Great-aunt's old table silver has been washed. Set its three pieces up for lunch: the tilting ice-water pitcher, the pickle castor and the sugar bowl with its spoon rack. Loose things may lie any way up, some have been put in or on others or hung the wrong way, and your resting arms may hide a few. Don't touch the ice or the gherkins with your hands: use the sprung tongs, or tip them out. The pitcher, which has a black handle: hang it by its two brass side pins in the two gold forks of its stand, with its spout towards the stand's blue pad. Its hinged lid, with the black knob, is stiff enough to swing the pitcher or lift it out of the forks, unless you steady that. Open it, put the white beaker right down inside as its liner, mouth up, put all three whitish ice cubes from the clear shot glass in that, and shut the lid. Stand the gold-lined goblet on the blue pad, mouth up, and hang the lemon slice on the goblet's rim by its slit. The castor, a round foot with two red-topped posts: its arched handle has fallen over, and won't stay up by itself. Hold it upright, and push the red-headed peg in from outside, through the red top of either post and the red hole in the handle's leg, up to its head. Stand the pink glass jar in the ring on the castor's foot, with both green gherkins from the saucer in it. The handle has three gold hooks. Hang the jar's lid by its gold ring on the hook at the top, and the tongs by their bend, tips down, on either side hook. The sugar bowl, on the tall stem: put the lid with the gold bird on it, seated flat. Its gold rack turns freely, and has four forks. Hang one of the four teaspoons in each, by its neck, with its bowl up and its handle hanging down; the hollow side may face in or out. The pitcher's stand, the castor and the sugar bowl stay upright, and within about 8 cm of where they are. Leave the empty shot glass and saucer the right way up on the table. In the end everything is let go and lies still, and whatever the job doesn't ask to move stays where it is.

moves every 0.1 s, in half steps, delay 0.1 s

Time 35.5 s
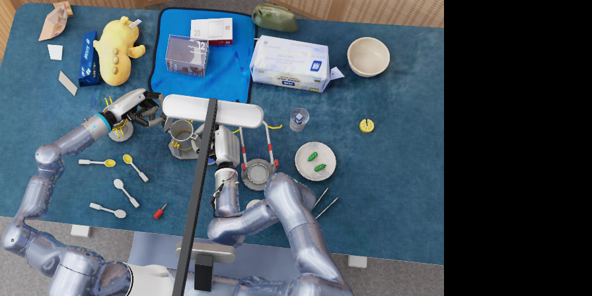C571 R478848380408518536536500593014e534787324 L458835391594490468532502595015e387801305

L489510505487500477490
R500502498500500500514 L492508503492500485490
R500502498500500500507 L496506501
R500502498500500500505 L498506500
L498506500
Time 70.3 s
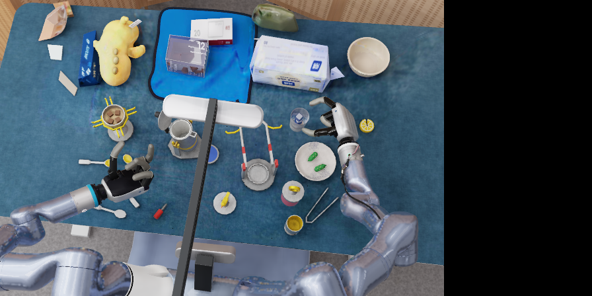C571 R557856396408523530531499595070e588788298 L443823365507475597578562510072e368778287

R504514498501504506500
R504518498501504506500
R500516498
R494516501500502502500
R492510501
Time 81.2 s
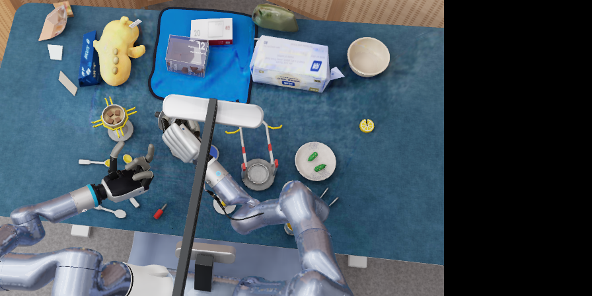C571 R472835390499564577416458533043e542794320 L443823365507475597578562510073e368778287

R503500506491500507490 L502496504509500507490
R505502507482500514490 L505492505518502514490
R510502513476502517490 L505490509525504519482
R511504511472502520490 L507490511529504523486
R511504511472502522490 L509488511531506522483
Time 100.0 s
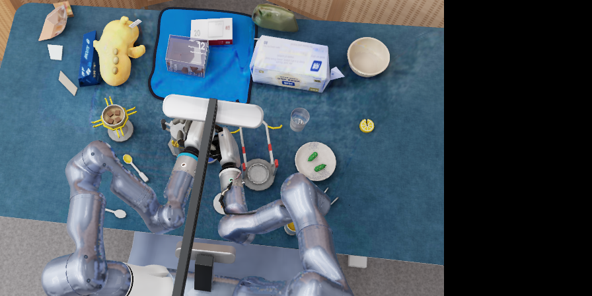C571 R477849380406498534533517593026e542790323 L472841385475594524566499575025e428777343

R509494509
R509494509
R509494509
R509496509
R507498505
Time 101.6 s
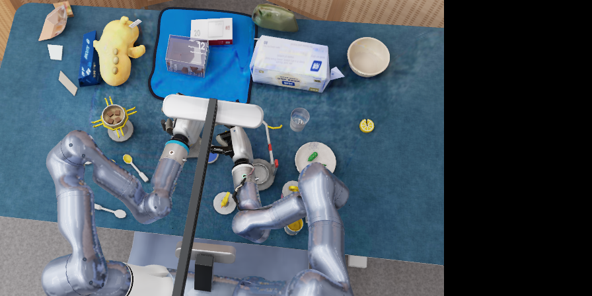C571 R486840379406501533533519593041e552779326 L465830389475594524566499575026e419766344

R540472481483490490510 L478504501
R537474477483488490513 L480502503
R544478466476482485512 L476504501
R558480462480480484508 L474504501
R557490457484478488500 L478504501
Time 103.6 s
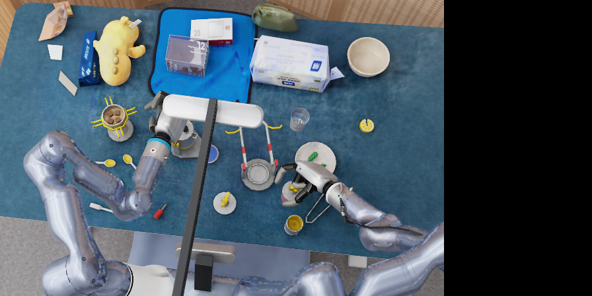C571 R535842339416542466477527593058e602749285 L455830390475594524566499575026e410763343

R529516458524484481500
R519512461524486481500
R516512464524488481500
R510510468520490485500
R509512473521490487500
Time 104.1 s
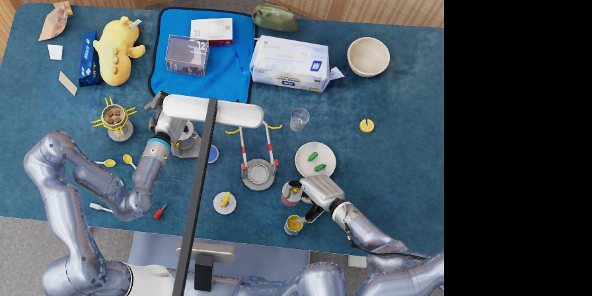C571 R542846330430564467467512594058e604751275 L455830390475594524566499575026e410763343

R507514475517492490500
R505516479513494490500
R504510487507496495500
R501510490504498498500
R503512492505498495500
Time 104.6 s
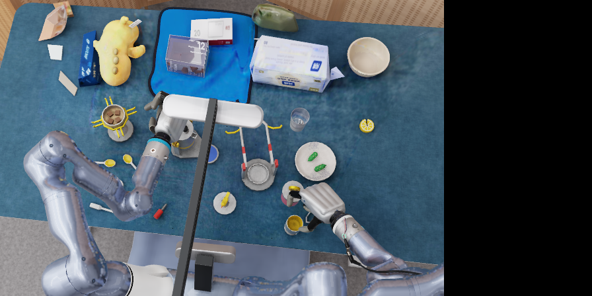C571 R543849326438573472462503592058e605754269 L455830390475594524566499575026e410763343

R501512490506498497500
R501512492504498498500e500510502
R501514492502498498500e501510504
R499512494502498498500
R499506496
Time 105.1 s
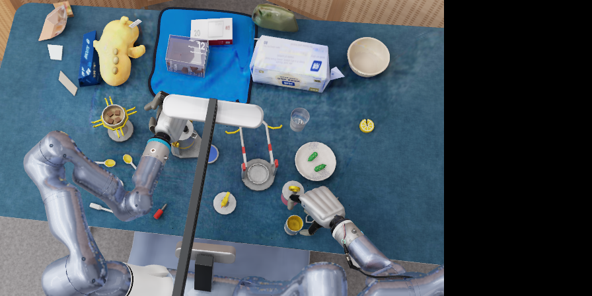C571 R544852324441576473460501592058e605757268 L455830390475594524566499575026e410763343

hold
hold
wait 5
R498510498
R498520498500496500500
R498522498
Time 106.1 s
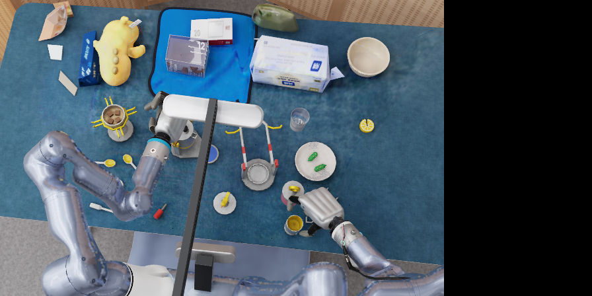C571 R544853324441576473459501591058e605759268 L455830390475594524566499575026e410763343

R500518502
R498516500
R498516500
R498510500
R498510502
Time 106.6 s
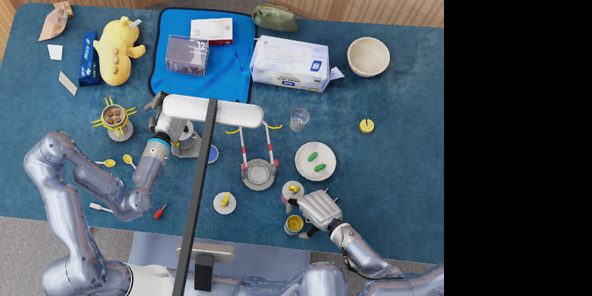C571 R544858323442577472458501591059e604763269 L455830390475594524566499575026e410763343

R498512502
R498512500
R498506500500500500483
R496502502502500500483
R498500502502500500460
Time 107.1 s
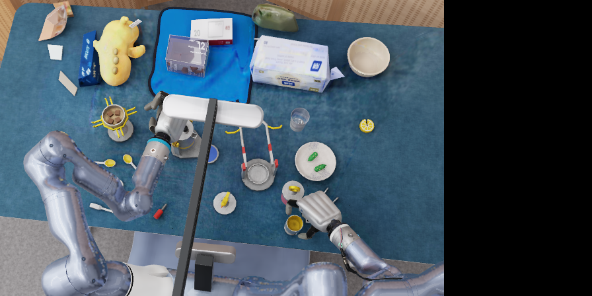C571 R544860323442577472458501591052e604765269 L455830390475594524566499575026e410763343

R498500502500500502460
R500500502500500500462
R498500502500500500462
R500500502500500500462
hold
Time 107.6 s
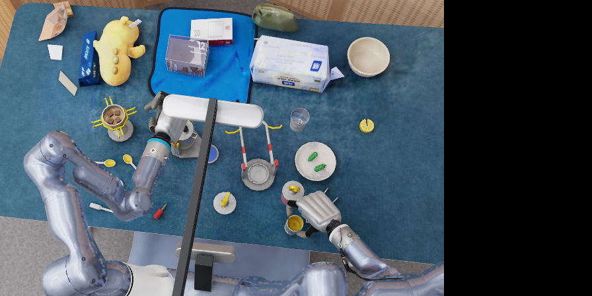C571 R544860323442577473458501591044e604765269 L455830390475594524566499575026e410763343

hold
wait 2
R496480501
R494460503
R463448513498498502490
R436448520496494502490
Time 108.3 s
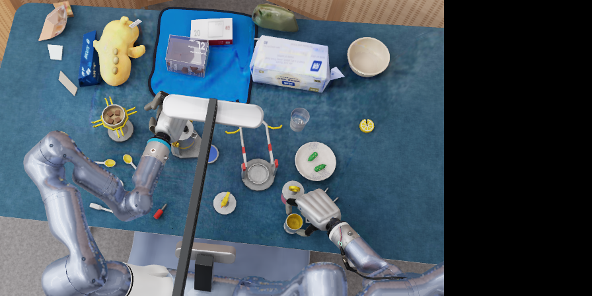C571 R542856324442577472458501591044e604762269 L455830390475594524566499575026e410763343

R420456524497494506490
R429468527499496506490
R431474525497496506490
R432476535
R433482541
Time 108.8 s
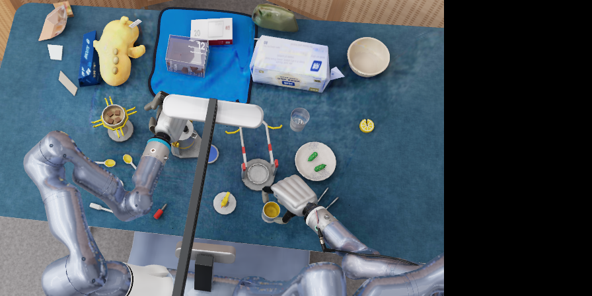C571 R526848331443576468453502588044e604764275 L455830390475594524566499575026e410763343

R435486543
R439492542499504504490
R441496546
R445498545500504500490
R450500549
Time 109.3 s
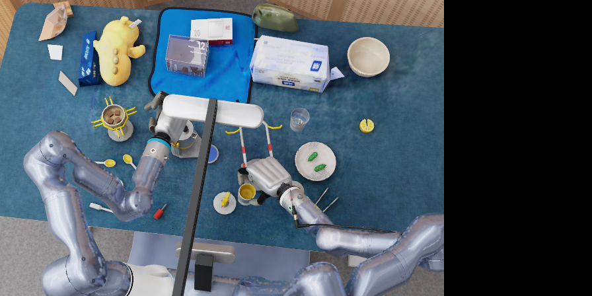C571 R511845343441575469455501589044e598768294 L455830390475594524566499575026e410763343

R450502549500506500490
R463500541
R463500541500504500490
R460502551502506500490
R456500554502506500490
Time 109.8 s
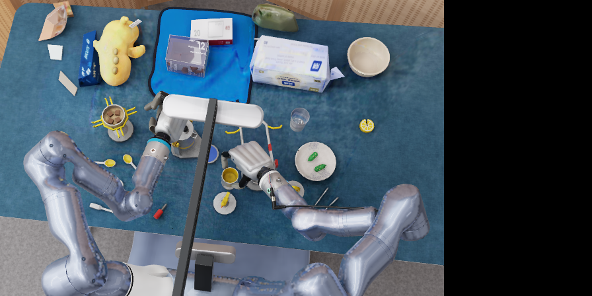C571 R500846354440575472458501591044e587771309 L455830390475594524566499575027e410763343

R462504549500506500490
R472504546502506500490
R475504541502508498490
R479504539500508498490
R480504537500506500490
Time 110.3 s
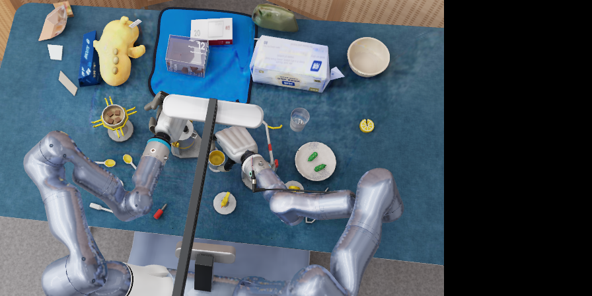C571 R492847366440576476464501593044e577773318 L455830390475594524566499575027e410763343

R486506532500506500490
R485506528500506500490
R492502517
R494502515
R492504517500504500490
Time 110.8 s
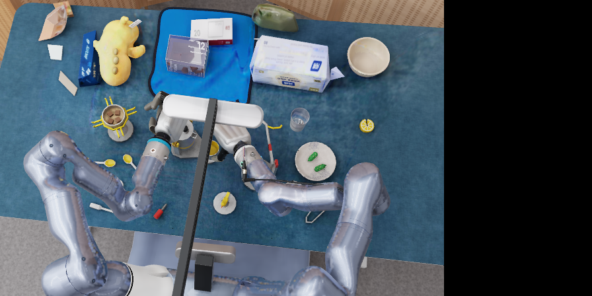C571 R489848373439576479467500595044e571774322 L455830390475594524566499575027e410763343

R492502513
R493502511
R495504511
R495504511500502500490
R495508507
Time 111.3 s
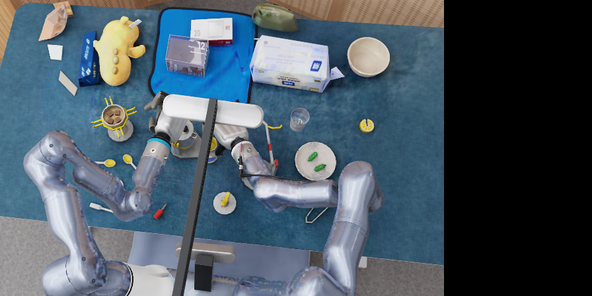C571 R488849376439576480469500595044e568775323 L455830390475594524566499575027e410763343

R497512504
R498510500
R500506498
R504502498
R504502499
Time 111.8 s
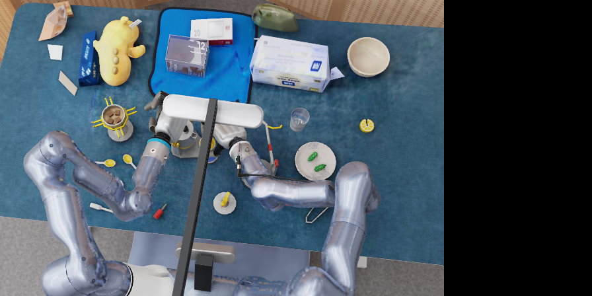C571 R487851377439576480470500595044e567776323 L455830390475594524566499575027e410763343

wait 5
R500510500
R498518500498500498490
R498518498
R496514499
R496514499
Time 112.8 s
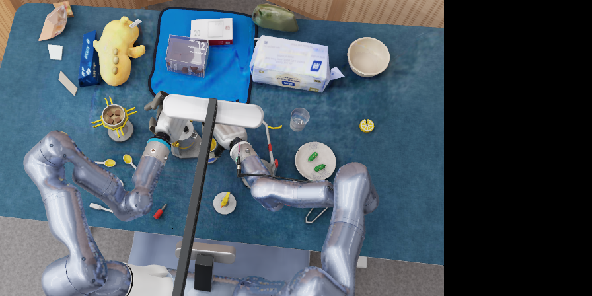C571 R487854377439577480470502595044e566777323 L455830390475594524566499575027e410763343

R498514498
R500514500498500498490
R498514500
R496512499
R496506499500498498514
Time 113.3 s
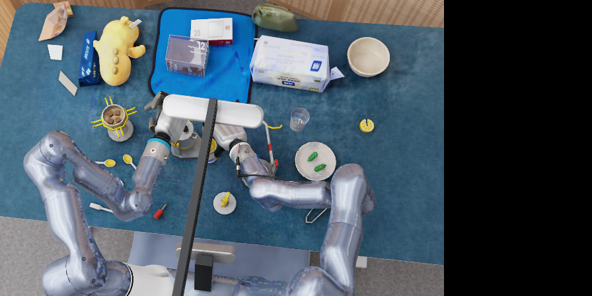C571 R487857377440577479470503595044e565779323 L455830390475594524566499575027e410763343

R498502498500500500508
R498500498500500500508
hold
hold
hold
R500500498500500500519
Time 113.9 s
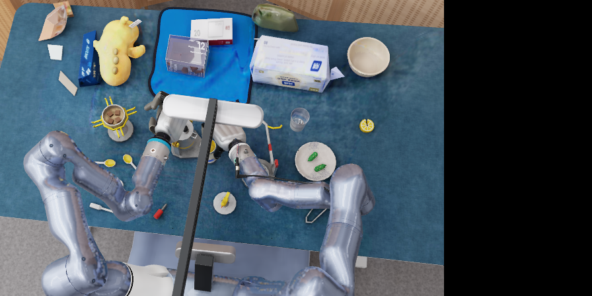C571 R487857377440577479470502595044e565779323 L455830390475594524566499575027e410763343

R502500498500500500519
R502500500500500500512
R502500502500500500505
hold
hold
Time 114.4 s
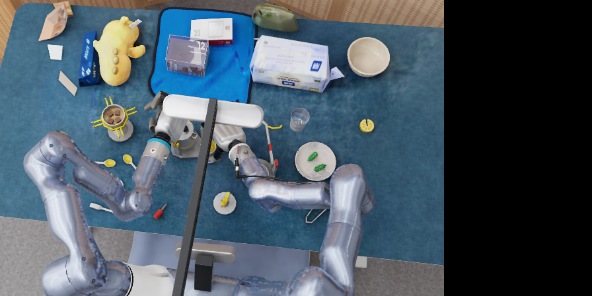C571 R487857377440577479470503595058e565779323 L455830390475594524566499575027e410763343

R508478503
R513456504
R537444509500506500496
R560446509500514502500
R576470509500520502500
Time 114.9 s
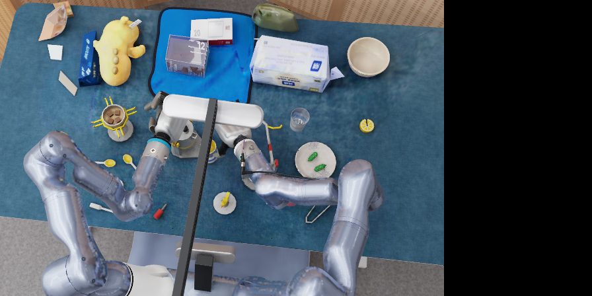C571 R492849378439577480472503596058e569773323 L455830390475594524566499575027e410763343

R575492505498520502500
R573502503498520502500
R547502502500512500500
R545504502500512500500
R557504505500514502500
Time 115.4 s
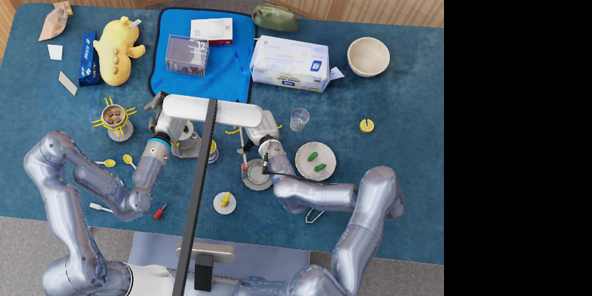C571 R508847379436576489487503599058e578770318 L455830390475594524566499575027e410763343

R578508508500520502500
R547504504500512500500
R545504504498510500500
R558504509500514502500
R576506515500518502500
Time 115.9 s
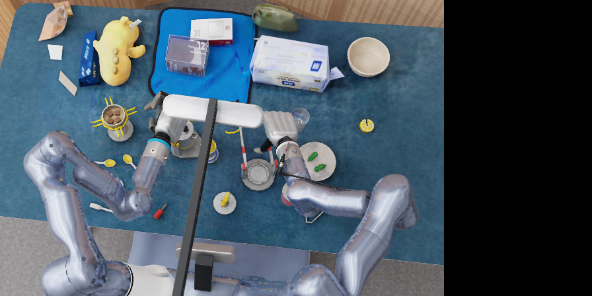C571 R522849380434575497499504600058e584770313 L455830390475594524566499575027e410763343

R547502508500510500500
R546502510500510500500
R556502513500514502500
R577504518502516502500
R546500512502510500500
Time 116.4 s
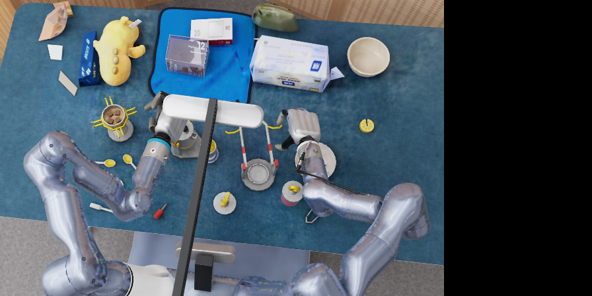C571 R537850383433574505511504599058e589769308 L455830390475594524566499575027e410763343

R546502510500510500500
R554502515500512502500
R577502518502516502500
R546500512502510500500
R546502512502512500500
